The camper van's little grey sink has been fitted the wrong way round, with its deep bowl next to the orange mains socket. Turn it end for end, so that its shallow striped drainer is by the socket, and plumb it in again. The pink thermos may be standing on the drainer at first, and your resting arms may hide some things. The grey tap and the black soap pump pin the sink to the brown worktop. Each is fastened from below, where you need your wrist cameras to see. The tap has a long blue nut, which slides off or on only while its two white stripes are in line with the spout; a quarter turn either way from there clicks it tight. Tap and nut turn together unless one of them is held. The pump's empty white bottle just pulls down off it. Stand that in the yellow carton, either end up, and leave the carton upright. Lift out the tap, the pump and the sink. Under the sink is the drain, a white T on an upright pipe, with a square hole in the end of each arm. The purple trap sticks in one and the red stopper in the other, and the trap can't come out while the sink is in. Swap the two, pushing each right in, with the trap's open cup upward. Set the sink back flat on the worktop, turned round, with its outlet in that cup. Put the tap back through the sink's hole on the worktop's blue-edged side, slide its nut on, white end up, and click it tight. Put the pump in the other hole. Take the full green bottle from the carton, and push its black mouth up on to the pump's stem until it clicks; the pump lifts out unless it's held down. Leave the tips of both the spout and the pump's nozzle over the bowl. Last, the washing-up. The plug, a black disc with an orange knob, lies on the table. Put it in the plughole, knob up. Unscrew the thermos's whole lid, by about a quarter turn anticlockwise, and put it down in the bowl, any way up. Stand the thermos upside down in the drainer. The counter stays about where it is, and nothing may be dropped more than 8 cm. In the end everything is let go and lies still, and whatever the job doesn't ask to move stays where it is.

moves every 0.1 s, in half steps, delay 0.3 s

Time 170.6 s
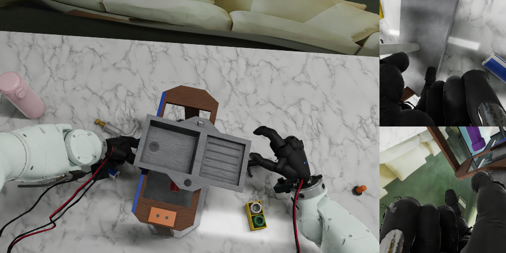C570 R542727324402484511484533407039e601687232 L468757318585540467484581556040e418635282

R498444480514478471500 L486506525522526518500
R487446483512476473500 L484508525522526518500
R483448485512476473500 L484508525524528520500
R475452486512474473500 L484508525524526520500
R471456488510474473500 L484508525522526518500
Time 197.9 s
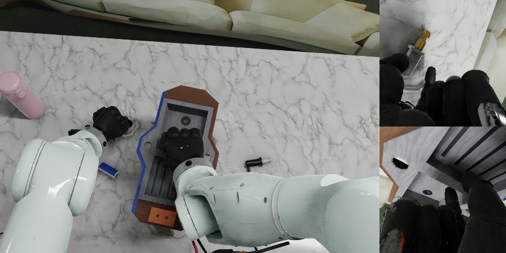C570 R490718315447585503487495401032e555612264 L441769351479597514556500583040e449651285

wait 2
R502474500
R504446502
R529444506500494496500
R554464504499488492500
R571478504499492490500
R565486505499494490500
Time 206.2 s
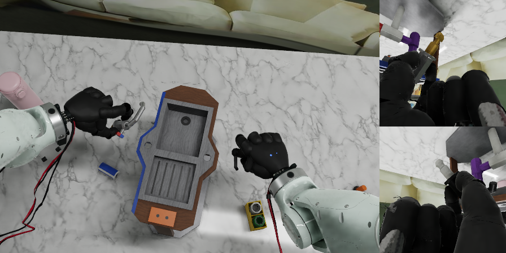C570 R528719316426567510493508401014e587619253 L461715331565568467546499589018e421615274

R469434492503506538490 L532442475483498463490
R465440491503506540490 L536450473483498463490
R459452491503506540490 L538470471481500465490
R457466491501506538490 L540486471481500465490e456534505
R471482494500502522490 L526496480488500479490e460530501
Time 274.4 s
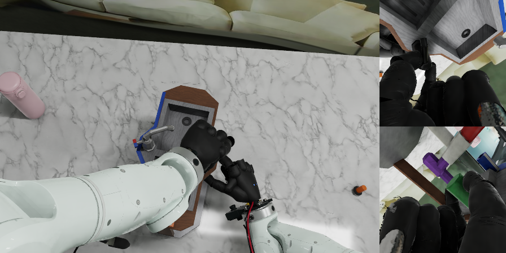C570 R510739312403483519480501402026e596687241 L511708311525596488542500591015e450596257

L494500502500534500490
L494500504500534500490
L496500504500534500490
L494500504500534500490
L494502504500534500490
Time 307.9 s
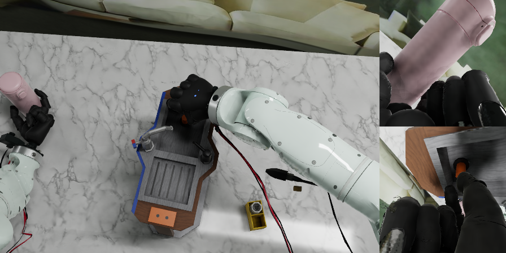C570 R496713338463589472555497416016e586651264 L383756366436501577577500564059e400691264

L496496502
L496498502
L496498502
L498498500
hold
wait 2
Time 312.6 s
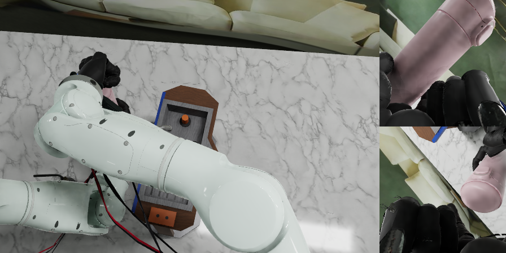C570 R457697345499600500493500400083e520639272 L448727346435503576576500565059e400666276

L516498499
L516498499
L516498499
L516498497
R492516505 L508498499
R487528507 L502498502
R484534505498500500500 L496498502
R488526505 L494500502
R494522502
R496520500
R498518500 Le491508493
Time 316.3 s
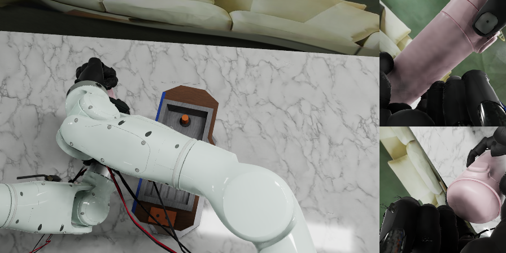C570 R452706348499600501522501402060e527646275 L448727346450504586586500550059e394663273

R500502502502464496490 L498502500500522502490
R500506502500466496490 L496504500498520502490
R498506502500466498490 L496504498498520502490
R498504504502466498490 L496504498498520502490
R500504504502466498490 L496504500498520502490
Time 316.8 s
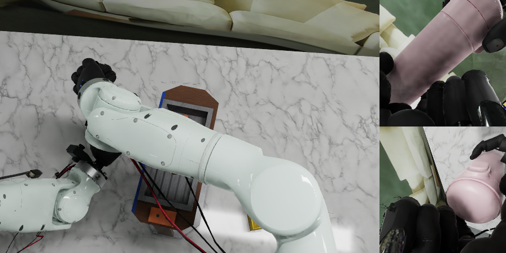C570 R451706349500600502553502415059e536645277 L448727346467504594594500533059e390659270

R500504504502466498490 L496502500498520500490
R500504504502466496490 L496504498498520500490
R500506504502466496490 L496504498498520502490
R500504504502466498490 L496504500496520502490
R500504506500466498490 L494504500496520502490
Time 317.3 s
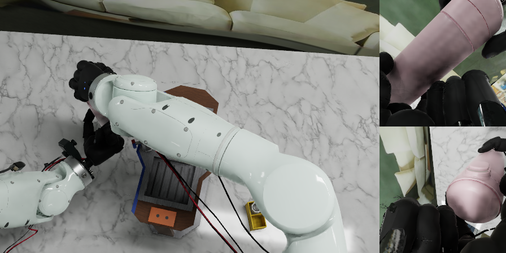C570 R449706349500600504577503437059e539645277 L448727346485505599599501515059e387657269

R500504504500466496490 L494502498498520502490
R498506504502466496490 L494504498498520502490
R502508506502482498490 L494504500498512500490
R508510505 L496502500
R510514503
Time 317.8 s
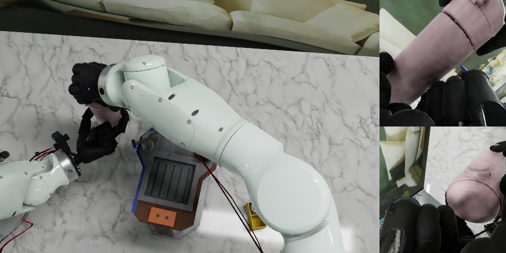C570 R447705349499600505594503465059e538645277 L448727346503506600600502497059e387655268

R510514503 L500504498
R510514503
R510514503
R510512503
R510512503
R510512503
R510512503
R510504503
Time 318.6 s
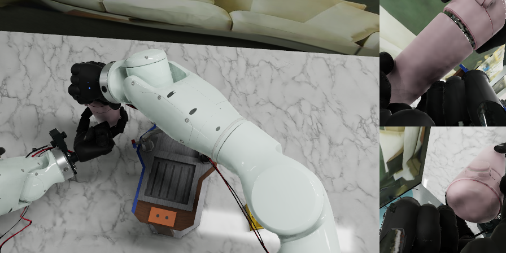C570 R447705350498600505594503467059e536645277 L448727346505506600600502495059e387655268

R510496501
R510496503
R508490503
R508484503 L496502500
R508486505 L496502500
R506486506 L496504500
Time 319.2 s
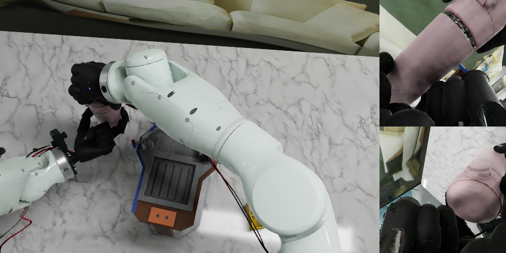C570 R447704349499600505594502467059e537644277 L448727346506506600600502494059e387655268

R506482504 L494506498
R506486506 L494506498
R506486506 L494506498
R504482502 L498506498
R502484502 L500506498
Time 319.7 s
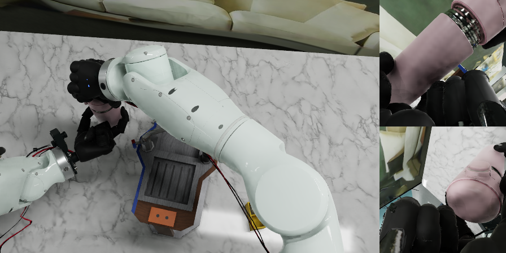C570 R448701349500600505594502467059e537642277 L448726346505506600600501495059e387655268

R498490500 L500506498
R498496500 L500506496
R498496500 L502506496
R500496502 L502506496
R500496502 L502506496
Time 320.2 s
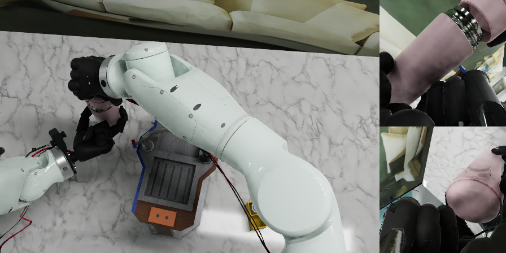C570 R449699349500600505594501466059e538641276 L448726347504506600600502495059e387655268

R498496502 L502506496
R498496502 L502506496
R498496500 L502504496
R498496500 L502504498
R498496500
R498496502
R498496502
R498496500
R498496500
R498496500
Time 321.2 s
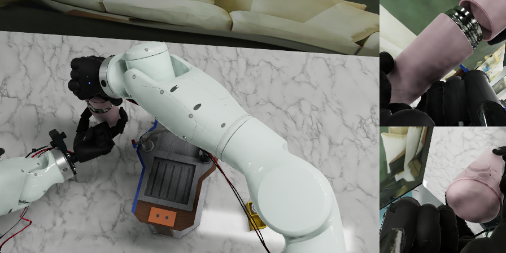C570 R449699350500600505594502466059e540641276 L448727346505506600600502495059e387655268

R498496500
R498496500
R498496500
R498496502
R498494502
R500496502
R498496500
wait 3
R524488500494512506490 L500498498
R552482500487526511490 L502498498
R571482506483532513490
R568486503483530513490
R572490502483530513490 L497486482487500493490
R572492502483530511490 L497472466475502484490
R544494502491518507490 L496474476483500487490
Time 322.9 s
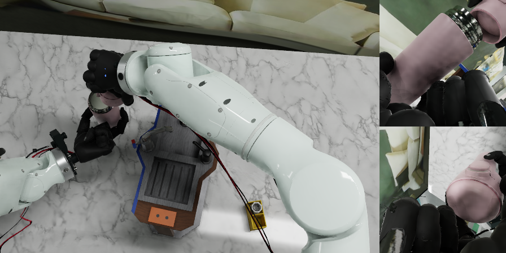C570 R460696350491599494585505447059e550640276 L448727346505506600600502495059e386654267

R544498500491516507490 L496472478483500487490
R558498497485524509490 L497472468472502482490e462474457
R548500502491520507490 L498476478481502487490e467488461
R544504497491518507490 L494470480483500485490
R555508490485526509490 L498468472474500482490
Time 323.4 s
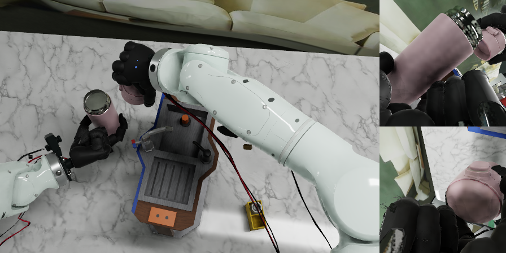C570 R476695351481597485571503429059e563640274 L448723338509527596599489494059e381648262

R548508498489520507490 L498476480483500487490
R541510489489518507490 L501474482483500487490e473496458
R551514482485526509490 L500474472472500482490e465498445
R566520477483532509490 L497462468470500478490
R558524469483532509490 L500462472470500478490
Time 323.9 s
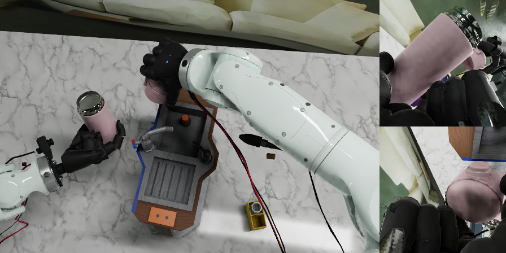C570 R486696349471594480557500418059e574641270 L448718333513543589597477496059e374644253

R545528460485532509490e546502470 L500464472470500478490
R537532455485532507490e542502473 L502466472470500480490
R524536448486532505490 L502468474470500480490
R514536445489534507490 L504466474470500478490
R503528460492518505490 L502468476468498478490e481540435
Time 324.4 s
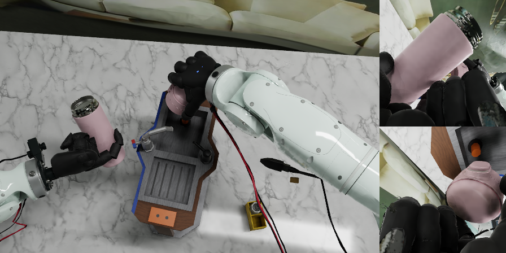C570 R500701342457588478530491405059e585643264 L448711325523564573592460506059e368645239

R499514482 L502468478468498478490
L504464480470498476490
L506466479472498476490
L506468479470498478490
L506470477470498478490
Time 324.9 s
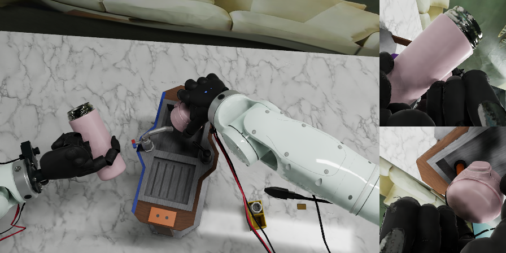C570 R502706335452585480516487402059e590644261 L449705318536578551583449520059e364652226

L506470479470498478490
L506476479468498478490
L509476481468498480490
L509478481468498480490
L510480479468498480490
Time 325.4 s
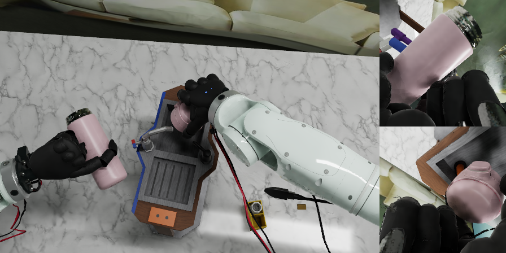C570 R502706335452585480516487402059e590644261 L451700312550582528573443538059e363661217

L510482479468498480490
L512484479468498480490
L513484481468498480490
L513486481468498480490
L515486481468496480490
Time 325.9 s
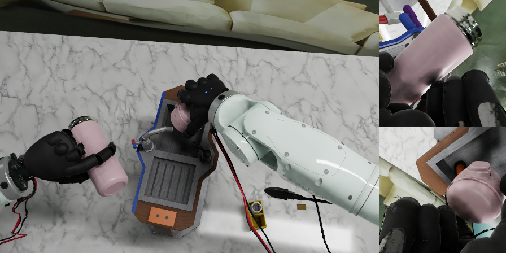C570 R502706335452585480516487402059e590644261 L453695307564577505562445556059e364664214

L517488481468496480490
L517488481468498478490
L517490483468498478490
L519492484468496480490
L523494482468496480490
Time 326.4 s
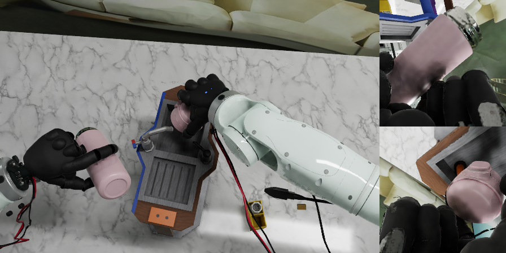C570 R502706335452585480516487402059e590644261 L457691303577562486550454573059e364665213

L525494482468498478490
L525498484466498479490e497484512
L527500486466496481490
L529502486468496478490
L531500486470496478490
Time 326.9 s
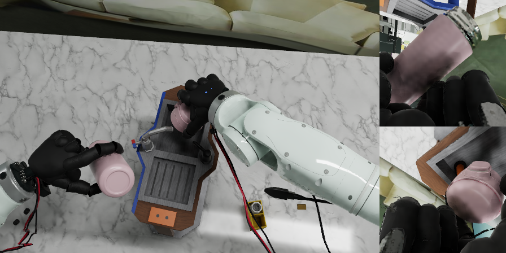C570 R502706335452585480516487402059e590644261 L462689300588541475540468586059e363663214

L533504487468496478490
L535502485468496476490
L535508487470498478490
L533508489476498482490
L527512488481500489490
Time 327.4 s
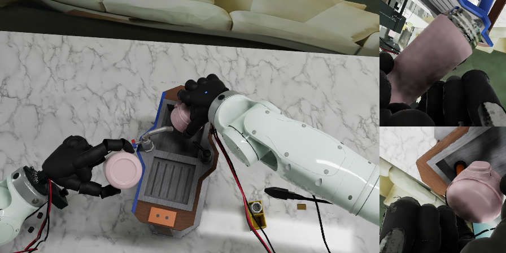C570 R502706335452585480516487402059e590644261 L469688298595514472530486594059e363657221

L523512488483500491490
L519508492487500491490
L519506492489500491490
L518504495489500491490
L518504495487500491490
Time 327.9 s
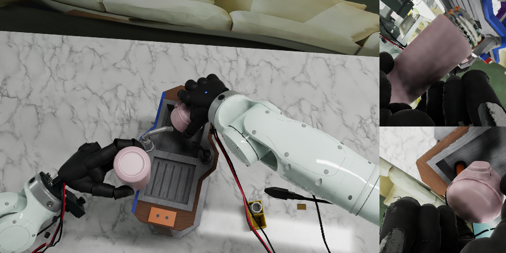C570 R502706335452585480516487402059e590644261 L475689297596497474526498596059e365647233

L514504495489500493490
L508502495496500496490
L504500496
hold
hold
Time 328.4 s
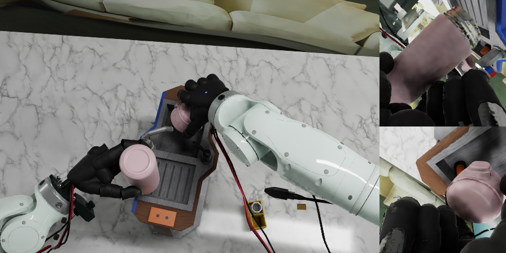C570 R502706335452585480516487402059e590644261 L478690296596490475525504597059e368644240

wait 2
R498504496496496500490
R498510494490492501490
R498512494488492501490
R496510496492494501490
R494510494496496500490
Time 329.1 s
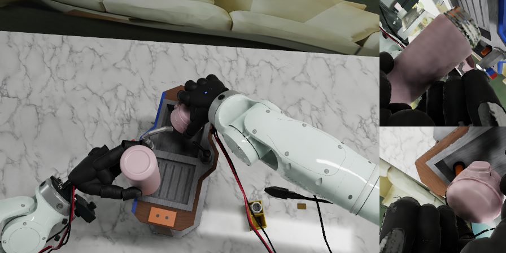C570 R501707334452584476519483403059e589644261 L478690296596489475525503597059e368644240

R494510494
R494512494
R493514493
R493512493
R493512493
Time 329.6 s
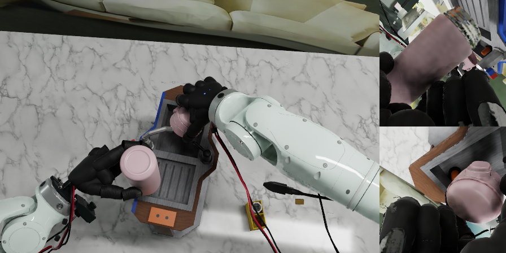C570 R501709333452583472522480404059e589645262 L478690296596489475525503597059e368644240

R494512494
R494512494
R494512494
R493514493
R493514493
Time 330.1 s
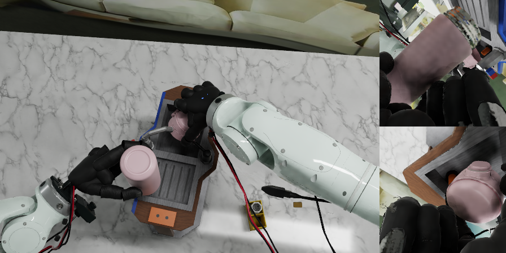C570 R500712332452583472522480404059e588647262 L478690296596489475525503597059e368644240

R493514493
R494512494
R494512494
R500500500500500500490
R500500500
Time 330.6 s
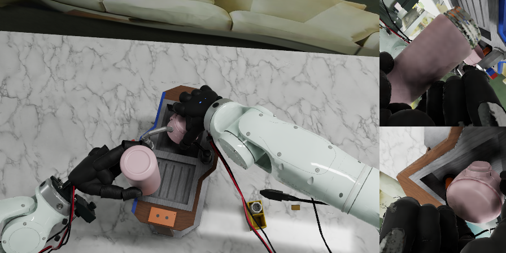C570 R499714331452583473522481404059e588647262 L478690296596489475525503597059e368644240

R500500498
R500500498
hold
R496498496504492500490
R490496495508486497490
R492502495508486497490
R492504499506490498490
R496510498504492500490
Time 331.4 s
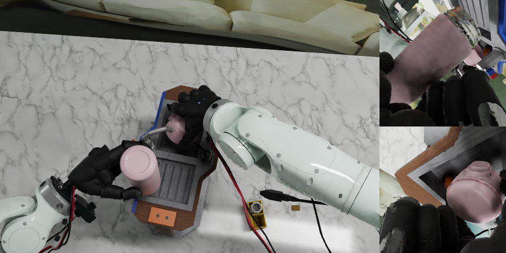C570 R498715331454584473526483405059e588648262 L478690296596489475525503597059e368644240

R496514498504492500490
R500512500
R500512500502496498490
R500518500502494498490
R502516498
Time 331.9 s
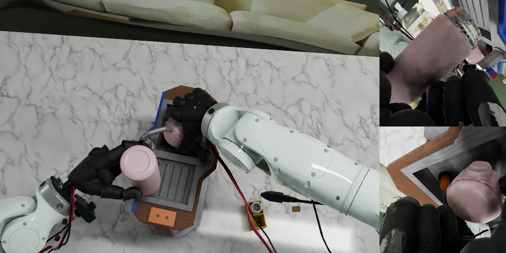C570 R496716331456586473533487406059e588648262 L478690296596489475525503597059e368644240

R504512498
hold
hold
hold
R500502502 L529504508500490498490
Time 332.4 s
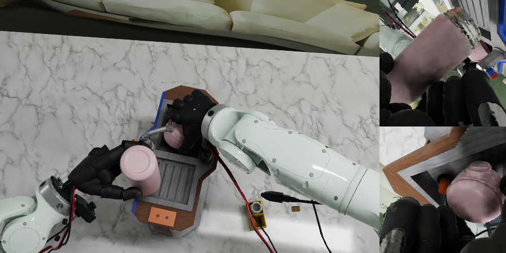C570 R497718330458587473535488407059e588649263 L478690296596489475525503597059e369644243

R500504502 L557508514500480498490
L554512498498490500490
L544522495498492500490
L537530509498482500490
R500502500500500500514 L530540500496490500490
R500500500500500500509 L515542493
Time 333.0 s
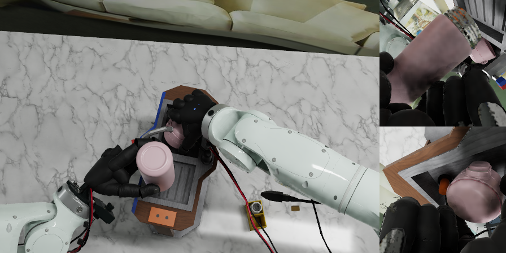C570 R497718331458587473535488407059e587649263 L486691299599488488512502599059e375645254

R500474500500500500508 L502528500
R500446500 L500512500
R502424502
R506424500
R529442492500500502500
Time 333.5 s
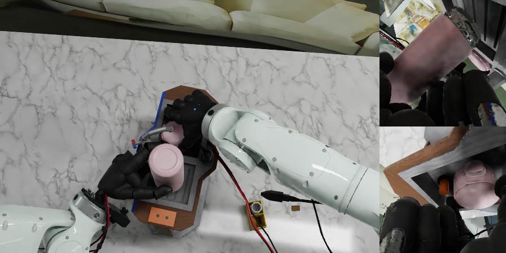C570 R497715330458586472535487407065e589647262 L490697299599488492508504600059e381648262

R553458486498502502500
R559470485
R561482487
R563494487500498500500
R563502491 Le493508493
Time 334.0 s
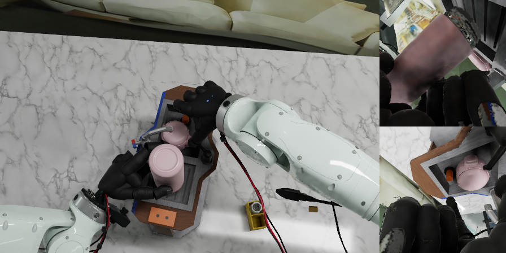C570 R506703328457586471534486407065e595643256 L490697299599488492508504600059e381649262

R538500495 Le493508493
R528504496
R526506494502498500500
R530508496
R524508496502500500500
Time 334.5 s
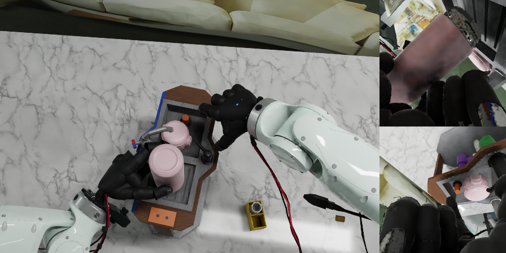C570 R517703326458586471535486407065e602643248 L490697299599488492508504600059e380649261

R518506497
R514506495
R514504495
R514506495502500500500
R514506497
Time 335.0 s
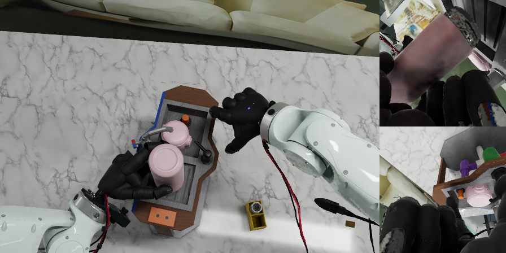C570 R523705325458586472535487407065e604644244 L490697299599488492508504600059e380649261

R510504497
R506502498
hold
hold
hold
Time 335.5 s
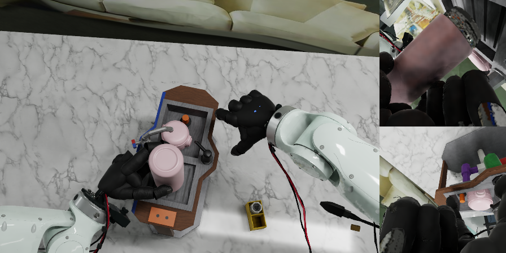C570 R526706325458587473535488407065e605645242 L490697299599488492508504600059e380649261

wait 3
L500506500
L498510500496500502490
L500512500
L500510500
L500512500
L500512498
